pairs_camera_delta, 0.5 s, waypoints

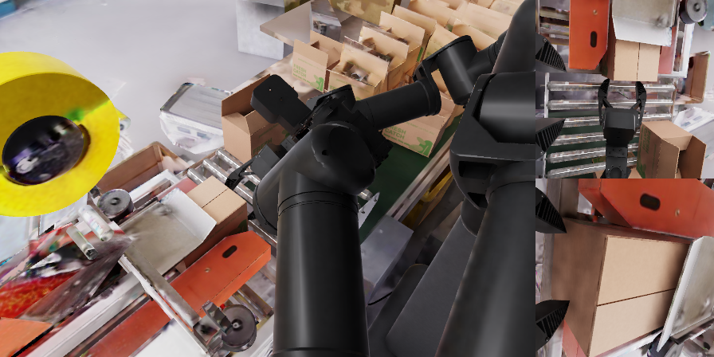R -74 68 922, -67 70 23, -68 -71 18, 71. L 39 8 676, -23 25 94, 69 -64 34, 50. Camera 779, 0 -67 -74

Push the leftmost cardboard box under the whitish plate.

R: position x=-10 y=+10 z=-12 rotation rx=+0.0 ry=+0.0 rz=-0.1 grip=-1 | L: position x=+0 y=+0 z=+0 rotation rx=-0.1 ry=+0.0 rz=+0.0 grip=+1
